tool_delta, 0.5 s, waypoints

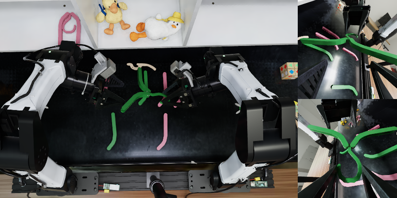R 64 760 196, -90 39 -19, 12 64 76, 46. L -78 740 205, 91 39 -16, 11 -59 -80, 85. Camera 891, 1 97 24, 100 -1 0

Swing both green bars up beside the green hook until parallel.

R488515495503493472454 L491489531497491519501
